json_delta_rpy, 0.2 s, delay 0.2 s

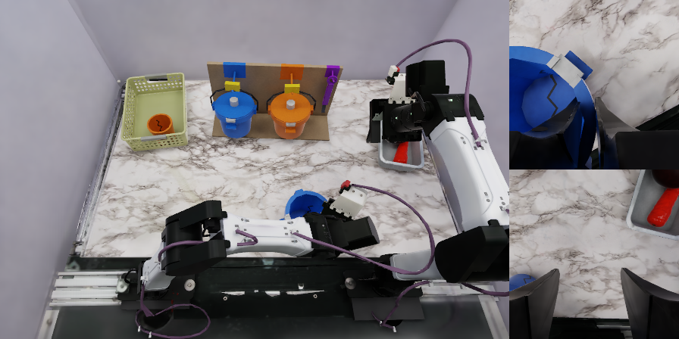R 328 -295 242, 55 1 -83, 3 -100 0, 66. L 153 -166 94, 68 -35 -65, -48 -87 -4, 15. Camera -109 44 852, 49 -1 -87, -1 -100 0

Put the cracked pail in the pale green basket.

{"right": {"position": {"x": -0.1, "y": 0.0, "z": -0.3}}, "left": {"position": {"x": 8.2, "y": 26.2, "z": 16.9}, "rotation": {"roll": -0.7, "pitch": -0.3, "yaw": -0.3}, "grip": 0.00}}
